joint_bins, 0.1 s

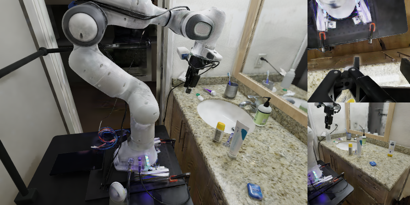R joints 5 -46 9 -148 10 89 19, 231 93 273, -26 1 -96, 20 98 -4, 67. Camera -47 -583 625, 14 84 -52, 99 -17 0

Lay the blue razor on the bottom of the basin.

118 136 136 128 128 141 152 133
